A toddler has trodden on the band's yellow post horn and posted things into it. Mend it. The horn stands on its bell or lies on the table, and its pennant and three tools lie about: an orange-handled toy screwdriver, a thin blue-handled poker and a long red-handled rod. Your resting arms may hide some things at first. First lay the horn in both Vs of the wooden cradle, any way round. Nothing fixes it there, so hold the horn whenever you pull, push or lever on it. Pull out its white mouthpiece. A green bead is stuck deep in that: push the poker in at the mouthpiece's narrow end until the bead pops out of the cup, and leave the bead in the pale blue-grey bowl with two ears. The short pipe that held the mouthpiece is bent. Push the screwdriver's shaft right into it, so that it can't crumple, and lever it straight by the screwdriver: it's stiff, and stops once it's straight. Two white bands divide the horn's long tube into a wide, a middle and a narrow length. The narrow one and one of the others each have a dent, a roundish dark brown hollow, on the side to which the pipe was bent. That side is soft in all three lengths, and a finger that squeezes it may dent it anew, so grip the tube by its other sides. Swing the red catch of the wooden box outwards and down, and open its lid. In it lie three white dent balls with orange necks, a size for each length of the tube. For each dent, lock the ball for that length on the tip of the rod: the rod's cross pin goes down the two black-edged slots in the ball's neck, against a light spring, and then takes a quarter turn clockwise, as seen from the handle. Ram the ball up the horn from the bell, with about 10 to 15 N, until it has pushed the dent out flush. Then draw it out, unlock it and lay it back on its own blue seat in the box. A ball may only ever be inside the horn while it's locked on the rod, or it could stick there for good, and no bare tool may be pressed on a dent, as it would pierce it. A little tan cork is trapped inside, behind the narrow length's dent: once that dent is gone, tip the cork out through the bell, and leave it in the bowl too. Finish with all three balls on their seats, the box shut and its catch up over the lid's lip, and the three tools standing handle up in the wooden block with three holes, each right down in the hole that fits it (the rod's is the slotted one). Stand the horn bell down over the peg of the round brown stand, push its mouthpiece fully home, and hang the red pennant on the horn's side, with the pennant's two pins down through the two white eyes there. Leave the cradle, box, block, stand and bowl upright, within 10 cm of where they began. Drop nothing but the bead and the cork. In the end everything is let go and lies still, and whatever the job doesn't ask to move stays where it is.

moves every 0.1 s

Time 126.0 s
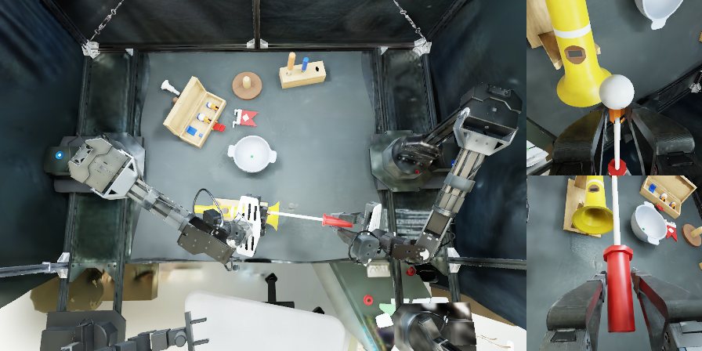C578 R551716266423553535510457589022 L509720273534583544509450586014

R504500497 L498501499
R503500497 L498501499
R503500497 L498501500
R503500497 L498501499
R500500497 L498501499
R497501498 L498501499
R497501498 L497501499500500501519
R497501498 L498501499500500501519
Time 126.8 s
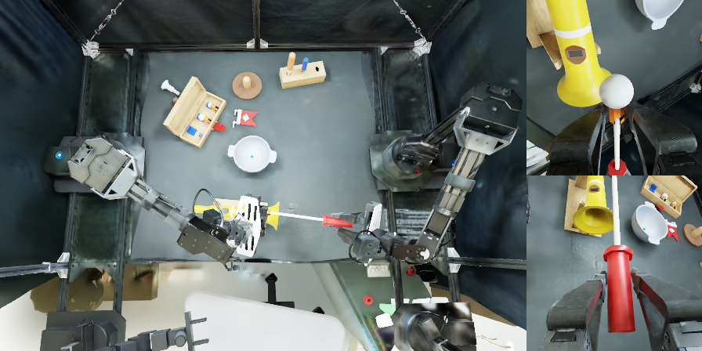C578 R551716266423553534510457590022 L508720273533583544509451586024

R498501498 L498501499500500501515
R497500499
R498500499
R498500499
R497499500
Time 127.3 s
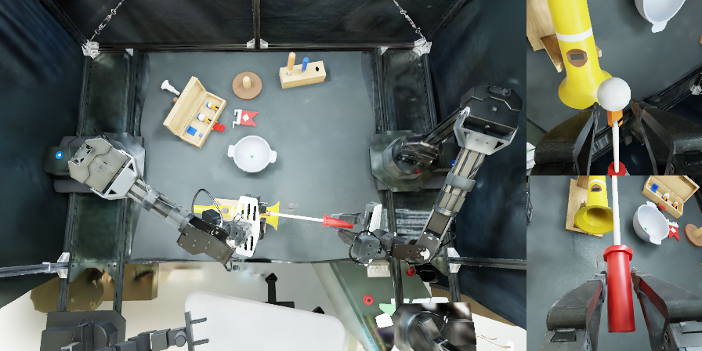C578 R551716266422554534510457590022 L508720273533583544509451586032

R498500500
R498499500
R498499501 L497490495
R498500501 L493481491
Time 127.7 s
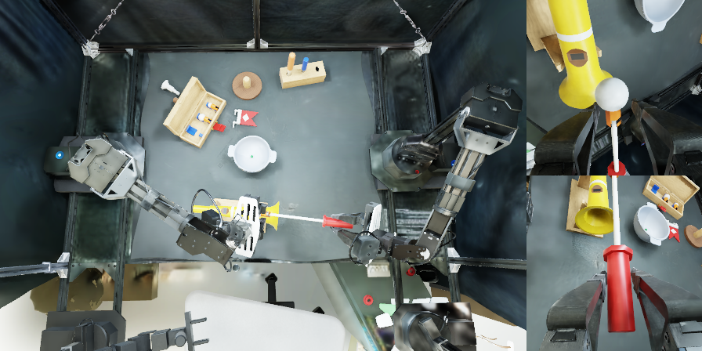C578 R551716265422553533509457590021 L507719272532583545509450586032

R511506498503500503490 L485491488499499501529
R522511496506499505490 L479506489499498503529
R534514494509497506490 L478522494498497505517
R540515493510496506490 L479531500499496506500
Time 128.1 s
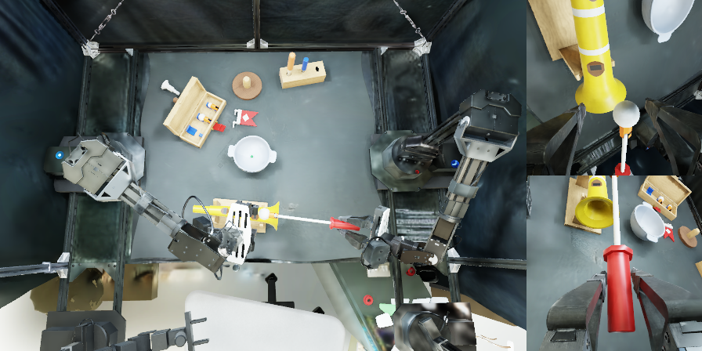C578 R558719264419547536511452587021 L501721269529585544510452587060

R536512495508496505490 L484530502499497505500
R535516499509497504490 L487525502499498504500
R535520502509497503490 L488520502499498503500
R532519503509498502490 L490516501499498503500
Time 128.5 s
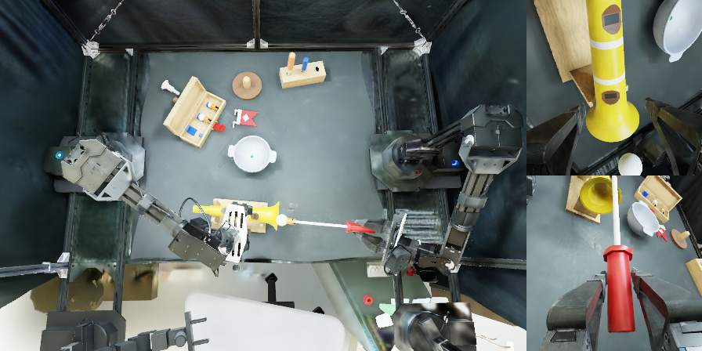C578 R570724262416540536510445583021 L497730269524587544510453588060

R522524506508498500490 L493510500
R513527509507499499490 L496505500
R508527511506500499490 L498503500
R507523509505500499490 L498502501
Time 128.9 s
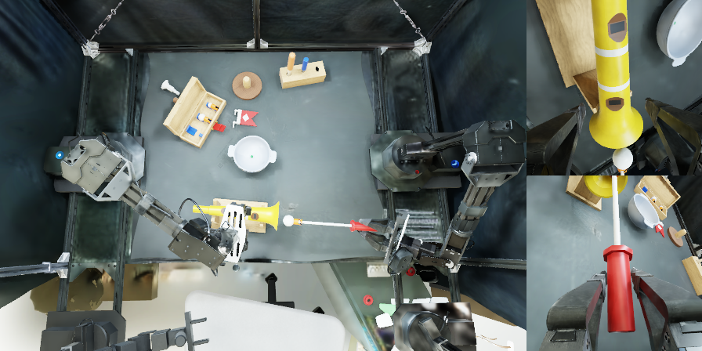C578 R574732263415537538508439579021 L496731269523587543511454588060

R505515507504500499490 L498502501
R503512507 L499502501
R501512507502501499490
R500512508
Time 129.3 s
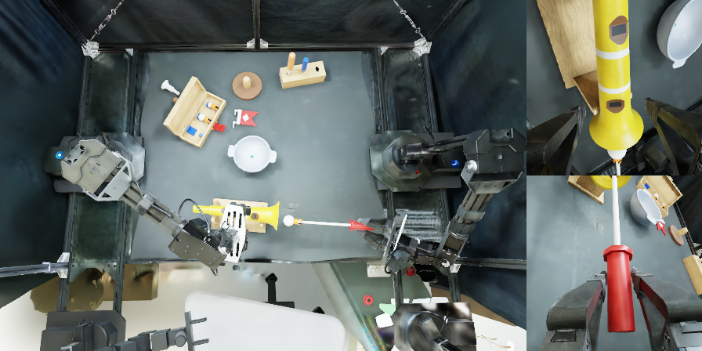C578 R574737264416537538507437577021 L495732269522587543510454588060

R499510509502501498490
R499509509
R498509509
R499509509502502499490
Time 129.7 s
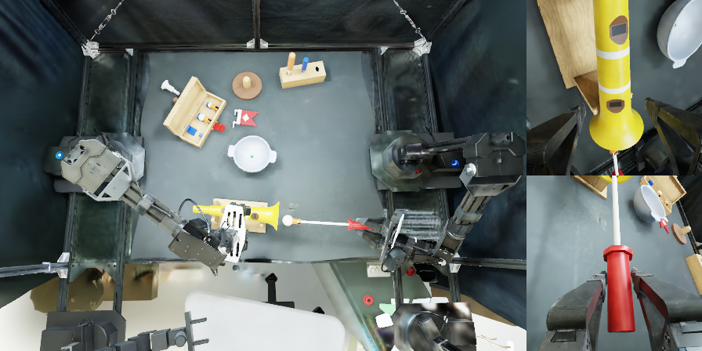C578 R574740265416539538506436577021 L495732269522587543510454588060

R499507508
R500504507
R500502507
R501501507
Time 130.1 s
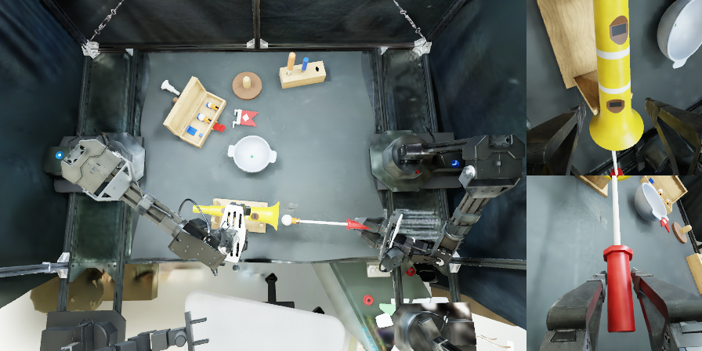C578 R574741265417539539506435576021 L495732269522587543510454588060

R501501507
R501501505
R500500503
R500500502
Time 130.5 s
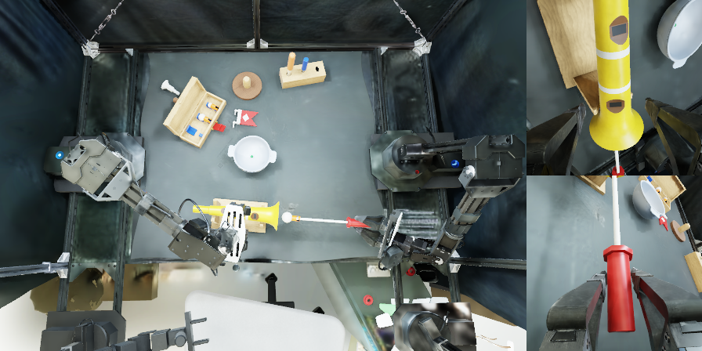C578 R574741267417539540506435576021 L495732269522587543510454588060

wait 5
L501509505
L503518509
L505523513
L507524516
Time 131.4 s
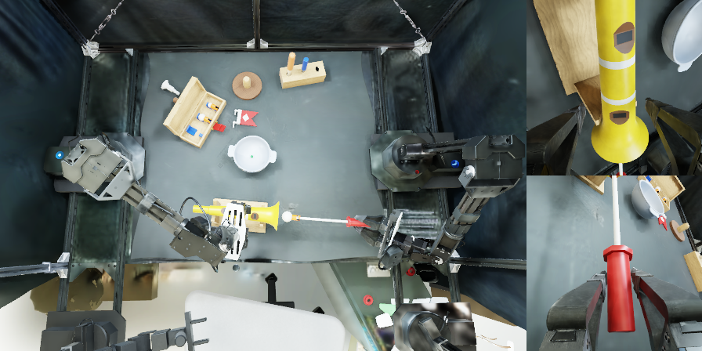C578 R574741267417539540507435576021 L496737271523587543510454588060

L507520513
L507515509
L504510505
L502507504
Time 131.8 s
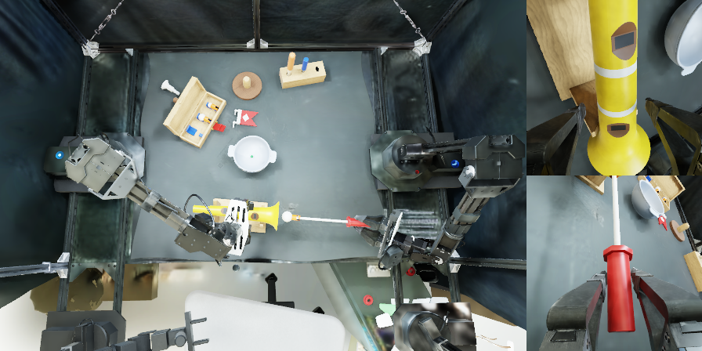C578 R574741267417539540507435576021 L497740273523587543510454588060

L501505503
L501505503
L501505503
L501505503
L501503503500499500460
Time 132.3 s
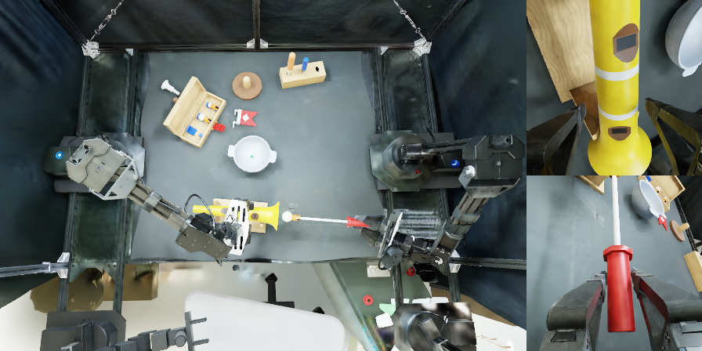C578 R574741267417539540507435576021 L498741274522587543510454588054

L502501502500499500460
L501501501500500500460
L500501501500500500461
L500500500500500500461
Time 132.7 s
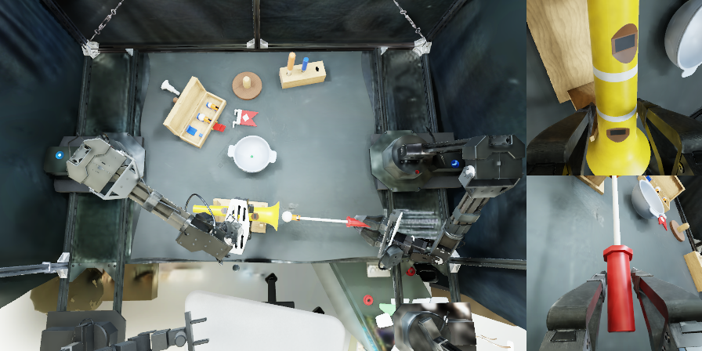C578 R574741267417539540507435576021 L498741274522587543510454588040

L500500500500500500461
R491500501
R482499501
R475499503
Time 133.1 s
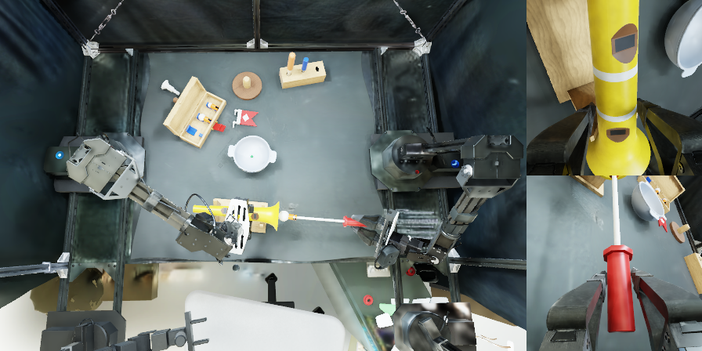C578 R570741267417538541507435576021 L498741274522587543510454588040

R473499502
R472499501 L500504500
R470499501 L500507500499500501490
R470499501 L499510500
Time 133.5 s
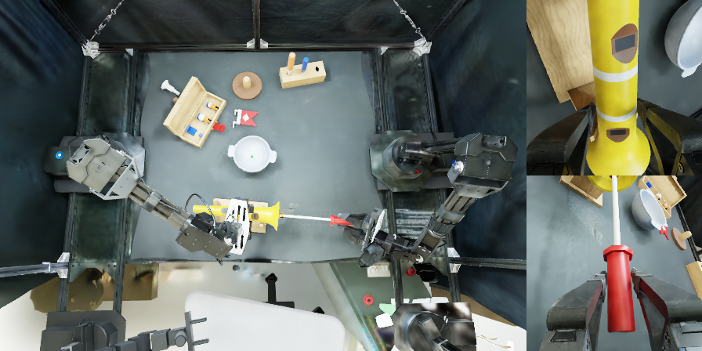C578 R560741269417538541507435575021 L498741274523587543510454588040

R472498501 L499513501499500502490
R479499499 L498513501
R485499498 L499512500
R488498497 L499511500
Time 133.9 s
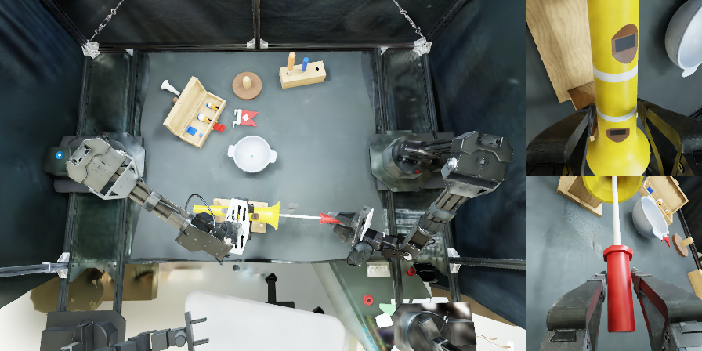C578 R554741270417538541507434575021 L498741274523587543509454588040

R489498497 L499510500
R488498497 L498511501
R485498498 L498511501
R483498498 L498512501
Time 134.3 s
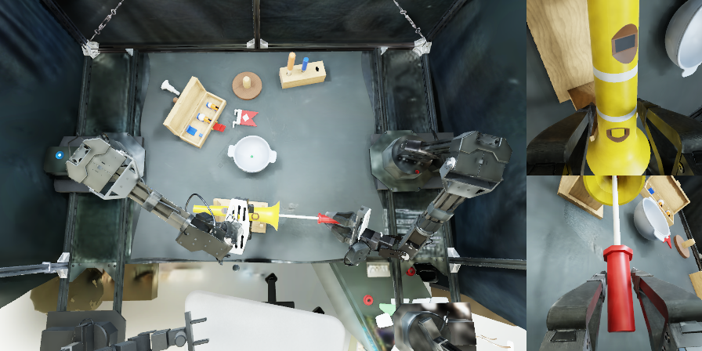C578 R552742270417539541507435575021 L498741274523587543509454588040

R484498498 L499511500
R484497498 L499511500
R484498499 L498511501
R487498498 L498511501
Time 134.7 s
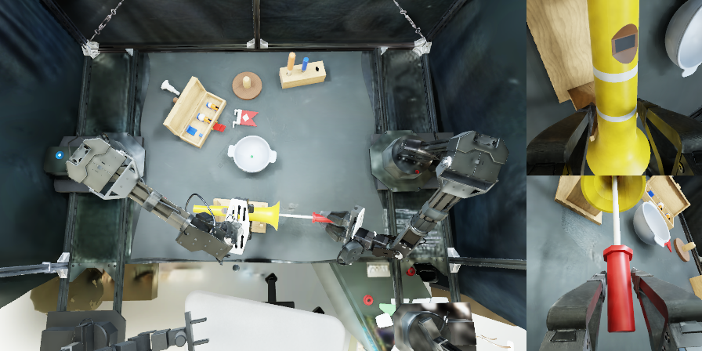C578 R548741270417538541507434575021 L498741274523587543509454588040

R490498497 L499510500
R491498497 L499511500
R492498496 L498512501
R493498497 L498511501
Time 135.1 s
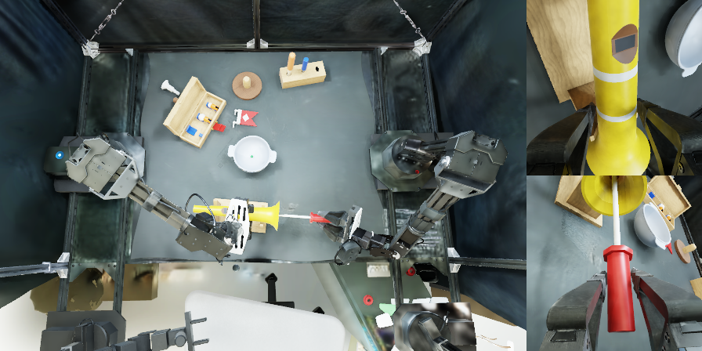C578 R547741270417538541507434575021 L498741274523587543509454588040

R494498496 L498512501
R494497497 L499511500
R494498497 L499511500
R494498497 L499511500
R494498497 L498511501
R494497497 L498511501
R494497497 L499511500
R494497497 L499511500
R494497497 L498512501
R501497496 L498511501
R508497496 L498511501
R514498495 L499511500
R519498494500501500490 L499511500
R521498494 L499511500
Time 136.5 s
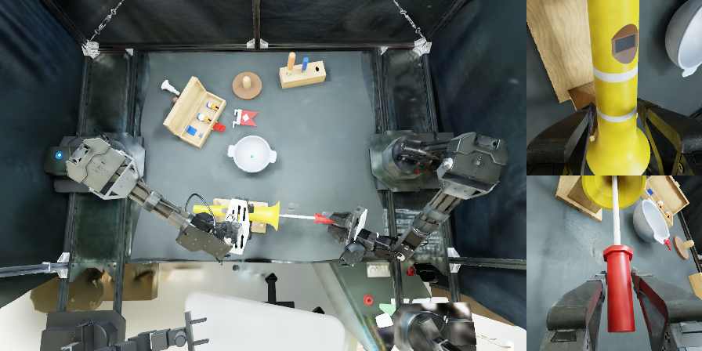C578 R551741270418538542507434575021 L498741274523587543509454588040

R521498495 L498511501
R526498495 L499505501500500501490
R533498494 L500499500
R539498495
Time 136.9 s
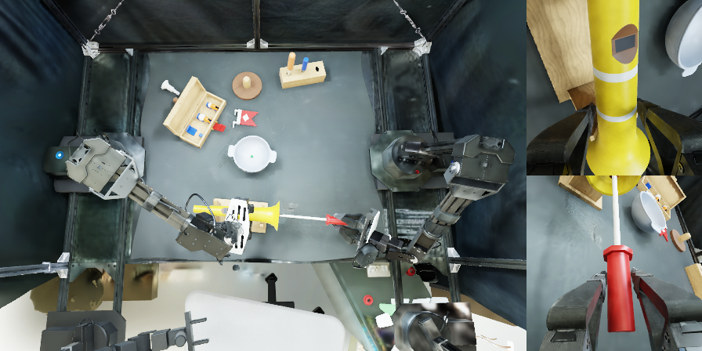C578 R559742269418538542508433574021 L498741274523587543509454588040

R543498496 L500502500
R530497497
R527495508500503499490 L500502500500500500522
R527493520501507498490 L500502500500500500522
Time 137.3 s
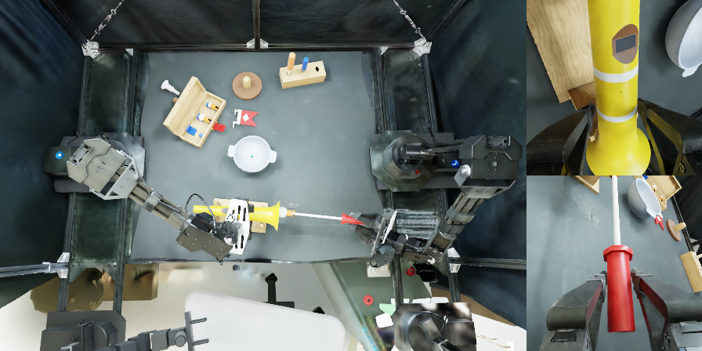C578 R571741270419538545509433573021 L498742274523587543509454588050

R525494519501507498490 L500501500500500500519
R506493521503506498490
R488491525504505498490 L499499499
R476490531505506498490
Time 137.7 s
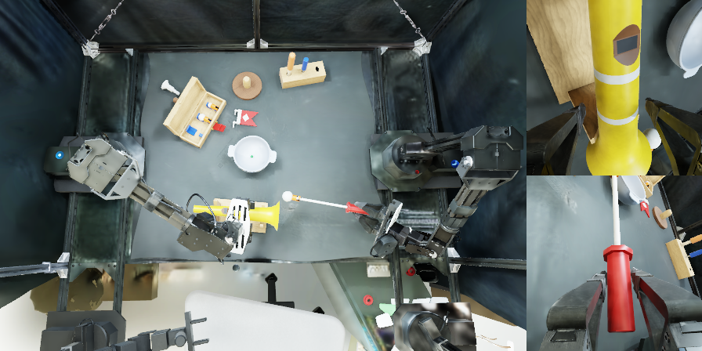C578 R573739279424538553513429570021 L498742274522588543509454588060

R482492521503504498490
R481492520504503499490 L497491495
R478491521505502499490 L495483491
R473489528506504499490 L495477488
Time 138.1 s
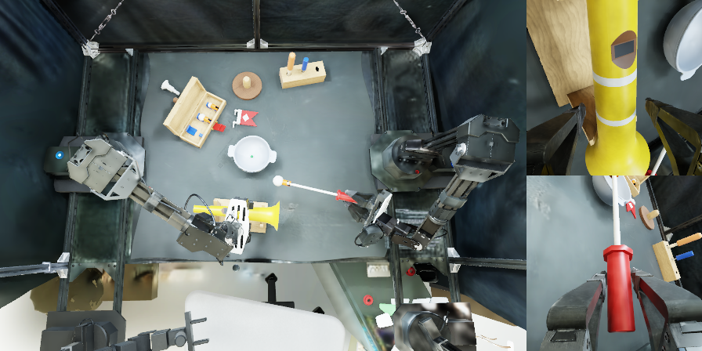C578 R565736287427536559515425564021 L497741274521587544509453588060

R480492520504503499490 L498478488
R479492519504502499490 L497473492500502498474
R476491520505501499490 L496469496501503497474
R471489527506502499490 L495463498502504496485
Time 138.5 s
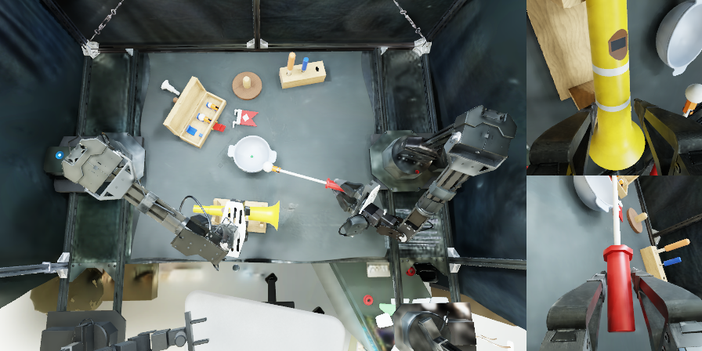C578 R557733295430533564516421559021 L495735273521586546510452587036

R478491520504502500490 L497470498501503496500
R479491519504501500490 L499477511505504496500
R476489521506501499490 L499482524508505496500
R472487527507502498490 L499483533511506496500
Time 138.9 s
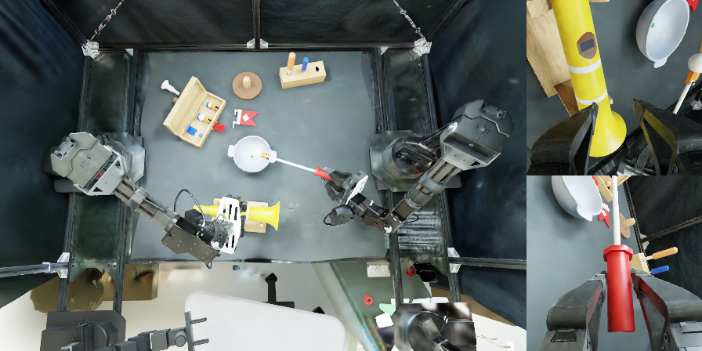C578 R549730303432529568517416552021 L494729277527582551512445583035

R479490521505502499490 L500487525508504497500
R483490516503500500490 L503490530508504497500
R484490515504500500490 L504492537510505497500
R483489519505501499490 L505491541511505497500
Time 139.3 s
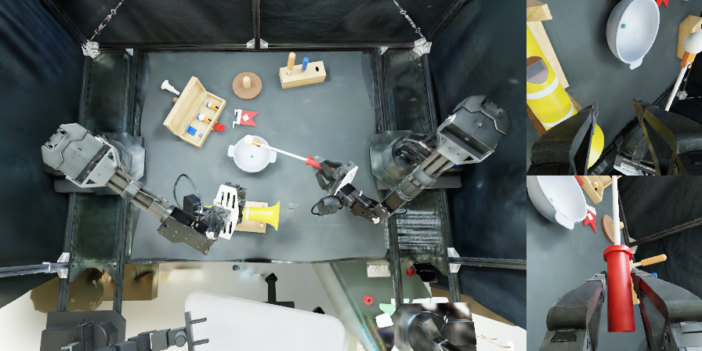C578 R543727311434525571517413547021 L494727288532575558514436575035

R488493514503501499490 L505491543512505497500
R493495505 L504491544512506496500
R497497498 L504491543512506496500
R497497497 L504491542512506497500
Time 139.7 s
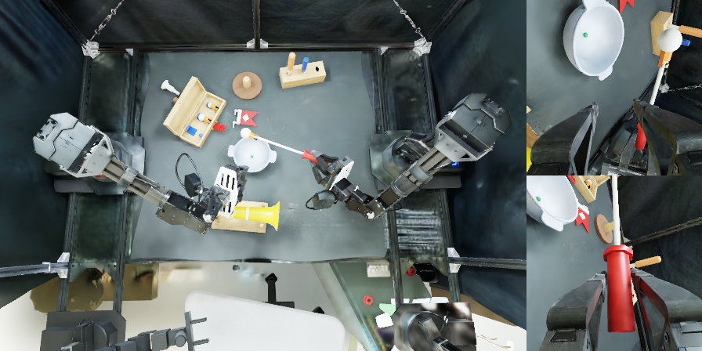C578 R541726314435524572517412545021 L495725303538565566516425565035

R498498497 L504491538511506497500
R498498497 L504492533510505498500
R498498498 L503494527509504498500
R498498498 L502495518506503499500
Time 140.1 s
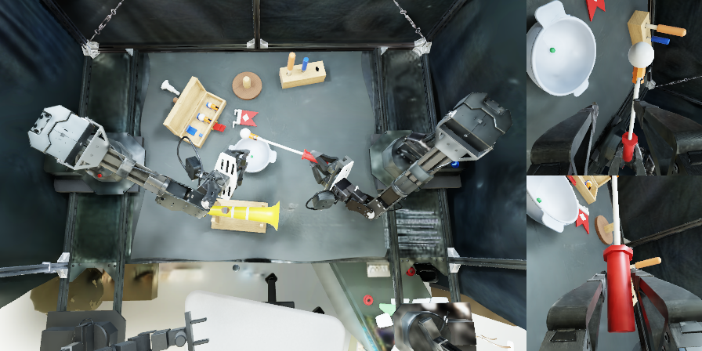C578 R541726313435524572516412545021 L496724313542557571517419555035

R499499498 L502495514505503499500
L501495513504503499500
L501495513504503499500
L501495512504502499500
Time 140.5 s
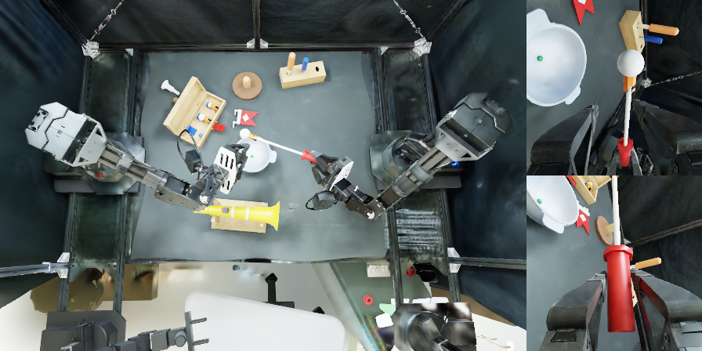C578 R541726313435525572517412545021 L496723317544554572518416552035

L501495511504502499500
L501496510503502499500
L501496511503501499500
L501496510503501499500
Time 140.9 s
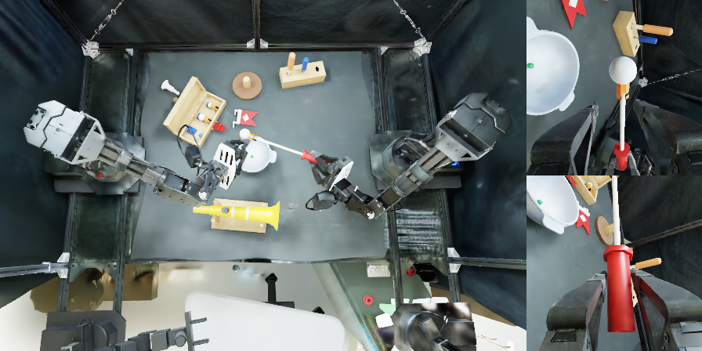C578 R541726313435525572517412545021 L496723320545551573518414548035

L501496506
L501497503
L501497502
L501497501
L501497501
L501497501
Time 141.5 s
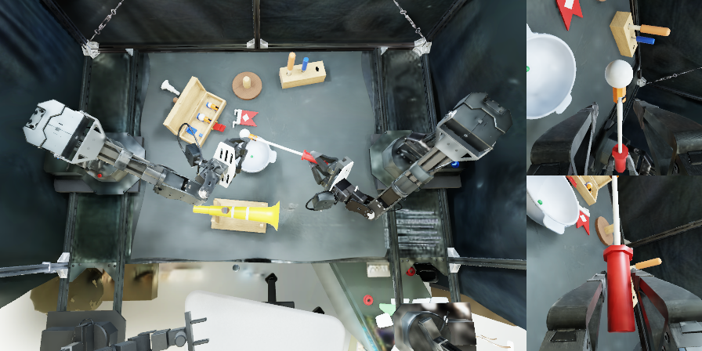C578 R541726313435525572517412545021 L496723321546550573518414547035

L501498502
hold
hold
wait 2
L504503506
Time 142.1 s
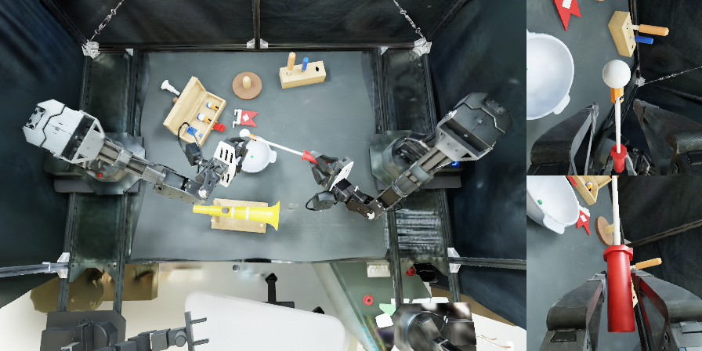C578 R541726313435525572517412545021 L497722322546550573518414547035

L506507511
L508509514
L507510513499499501500
L506511509
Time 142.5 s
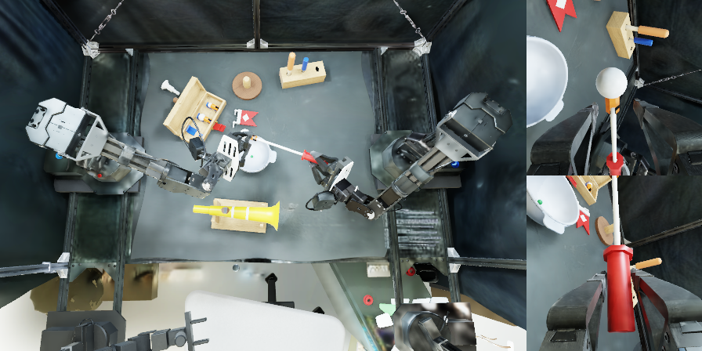C578 R541726313435525572517412545021 L499723326546550573517414548035

L505510507
L506509506
L504506503
L503504501
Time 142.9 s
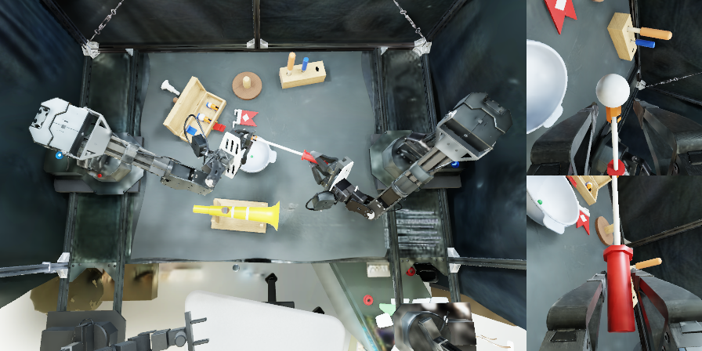C578 R541726313435525572517412545021 L500725328546550573517414548035

L502504500
L502504499
L502504499
L502504499
L502502499500500500466
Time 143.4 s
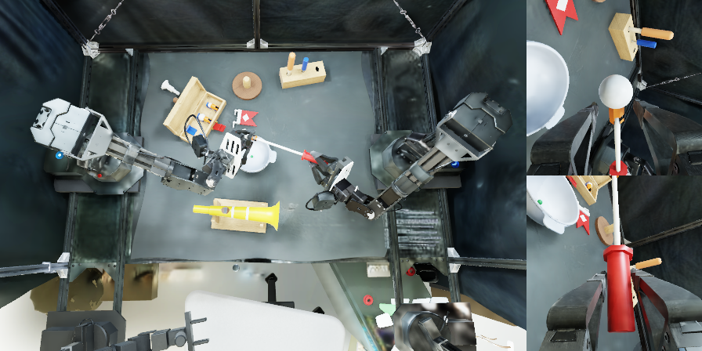C578 R541726313435525572517412545021 L500726328546551573518414548028

L502500499500500499466
L502499499500500499480
L500500500500500500487
L500500500500500500487
L500500500500500500487
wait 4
R497500502
R494500503
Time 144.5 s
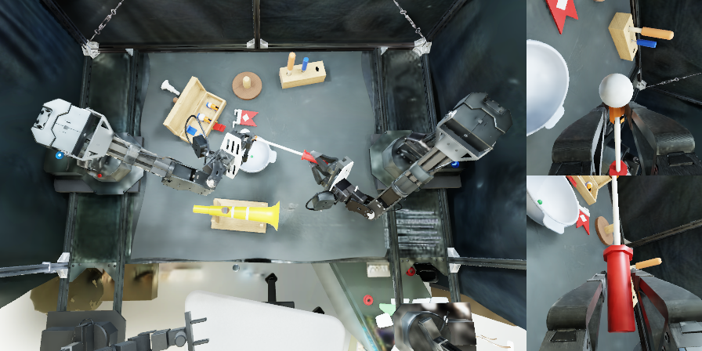C578 R541726313435525572517412545021 L500726328546550573518414548014

R492500503
R493500502
R495499501
R496499500
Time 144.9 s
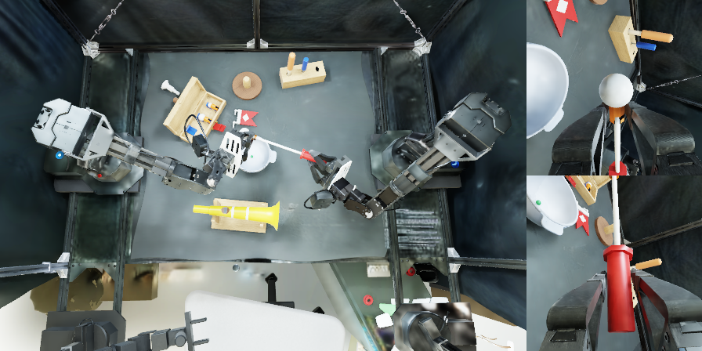C578 R540726314435525572517412545021 L500726329545550574517414548014

R496499499 L501499498
R496499499 L501499498
R496499499 L501499498
R496499499 L501499498
R496499499 L501499498
R496499500505499498490 L501500498495501502490
R497499500510499496490 L501500498490501504490
R497497501515499495490 L501498498485501505490
R497495500517499494490 L502496497482501505490
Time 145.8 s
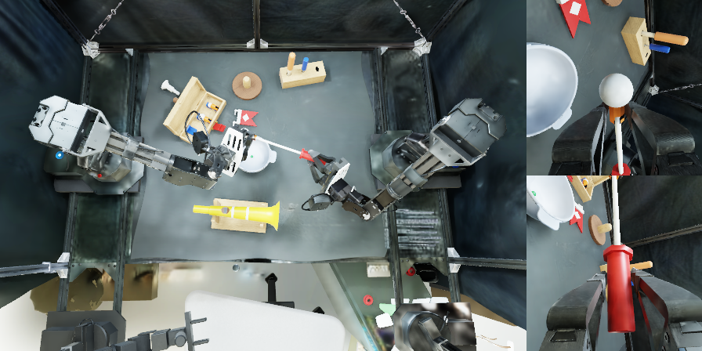C578 R539726314436519574511406534021 L499728329541561567523421557014

R498495500518499494490 L502496497480501506490
R498495499518499494490 L502496495479501506490
R498495499519498494490 L502495495479501505490
R498495498519498494490 L502496494479500505490
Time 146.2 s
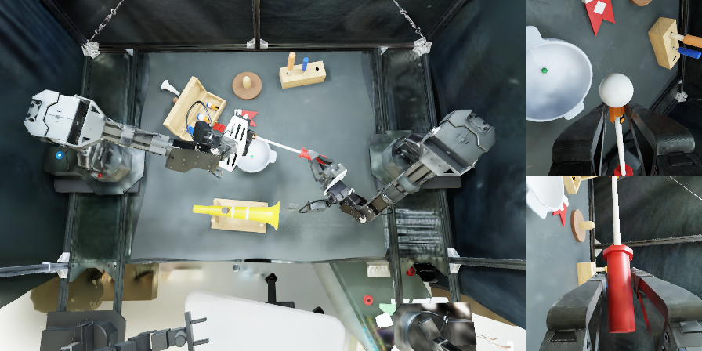C578 R539726315437508577501401512021 L499728329535579551531439573014

R498495499519499494490 L503496495479500505490
R498495498518498493490 L502495494479500505490
R498495498518498493490 L502495493479500505490
R498496498518498493490 L503496494479500505490
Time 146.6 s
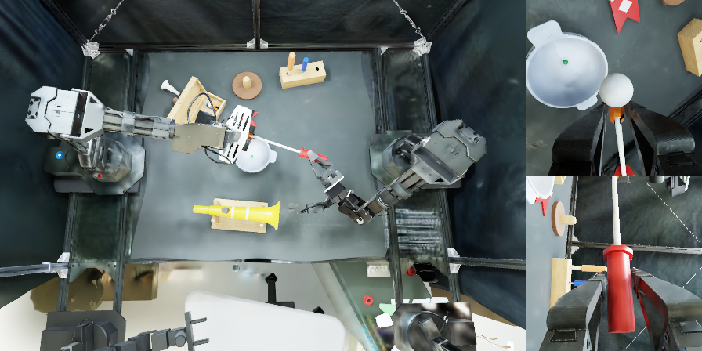C578 R539724315436497577492401490021 L499727329527591531537460584014

R499497499516499494490 L503497495482499505490
R499498499513498495490 L504497495485499503490
R500498500508499497490 L504497495491499501490
R500499501504499499490 L504497495495500499490
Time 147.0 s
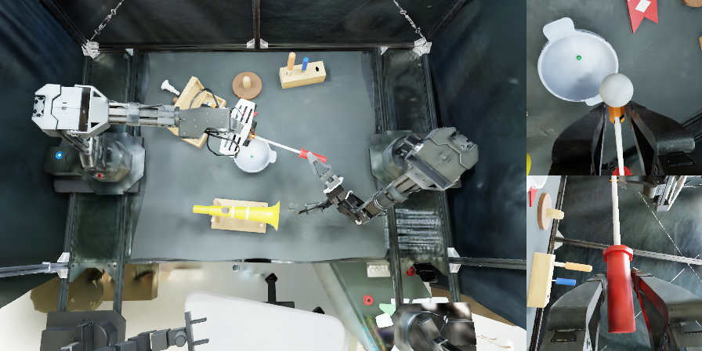C578 R539724314436491576487404477021 L499727329522596519538473589015

R504499498 L504498496497500499490
R508499497 L504497496
R507499497 L504497496
R509499498 L503498496
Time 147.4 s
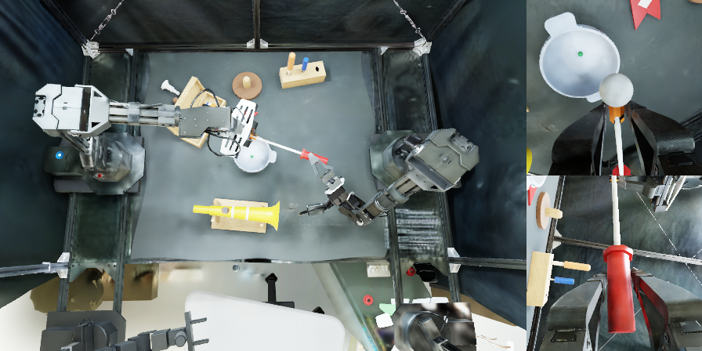C578 R540724313435490576487404476021 L500727328523596517538475589015

R510499498 L501498498
R511500498 L500499499
R511499498
R512499498
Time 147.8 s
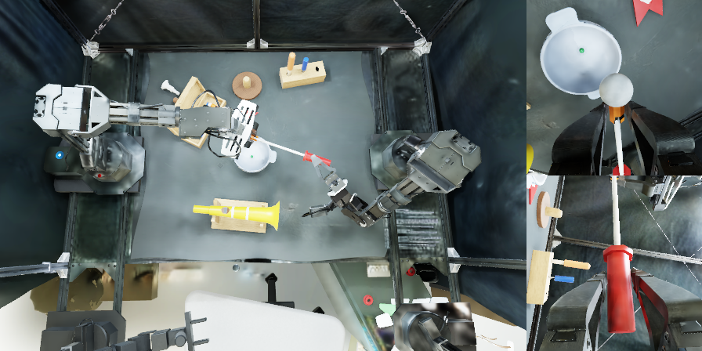C578 R542724312435489575487404476021 L500727327524596516538475589015

R512499499
R509499500
R507499501
R505499502
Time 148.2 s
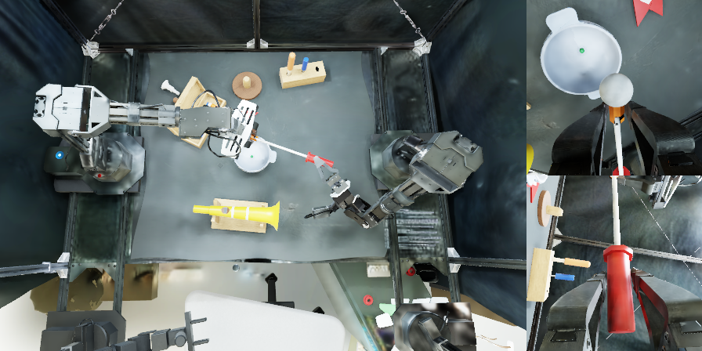C578 R543724311435490575487404476021 L500727327524596516538475589015

R505499502
R505499502
R505499503
R504499503
R502499502
